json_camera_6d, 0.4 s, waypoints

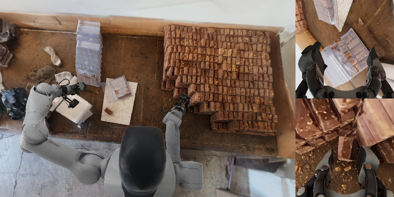R 268 36 1297, 47 -44 76, 83 51 -22, 49. L -443 -60 1199, 65 -9 76, -67 42 62, 86. Camera 1290, 0 -23 -97
{"right": {"position": [0.268, 0.036, 1.297], "rotation": [0.296, -0.739, -0.606, 0.829, 0.513, -0.221], "gripper": 0.049}, "left": {"position": [-0.443, -0.060, 1.199], "rotation": [0.374, 0.902, -0.215, -0.665, 0.423, 0.616], "gripper": 0.086}}

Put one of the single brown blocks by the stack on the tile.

{"right": {"position": [0.270, 0.034, 1.296], "rotation": [0.298, -0.734, -0.611, 0.828, 0.517, -0.216], "gripper": 0.000}, "left": {"position": [-0.444, -0.059, 1.199], "rotation": [0.374, 0.902, -0.215, -0.666, 0.423, 0.615], "gripper": 0.086}}
